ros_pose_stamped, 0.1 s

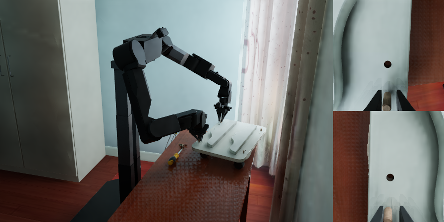R 416 26 96, 6 35 -94, 98 -17 0, 14. L 477 344 97, -5 -33 -94, -99 17 -1, 14. Base. Camera 763 -1603 863, -29 89 -34, 95 31 0
right_pose: {position: {x: 0.4159, y: 0.0263, z: 0.0963}, orientation: {x: -0.754, y: -0.632, z: -0.135, w: 0.116}}
right_gripper: {position: 0.0142}
left_pose: {position: {x: 0.4774, y: 0.3440, z: 0.0974}, orientation: {x: 0.633, y: -0.755, z: 0.114, w: 0.127}}
left_gripper: {position: 0.0136}
base: {forward: 0.0000, left: 0.0000, turn_left: 0.000}

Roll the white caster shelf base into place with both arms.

right_pose: {position: {x: 0.4161, y: 0.0262, z: 0.0961}, orientation: {x: -0.754, y: -0.632, z: -0.135, w: 0.116}}
right_gripper: {position: 0.0000}
left_pose: {position: {x: 0.4791, y: 0.3435, z: 0.0975}, orientation: {x: 0.634, y: -0.754, z: 0.117, w: 0.125}}
left_gripper: {position: 0.0000}
base: {forward: -0.0001, left: 0.0001, turn_left: 0.000}
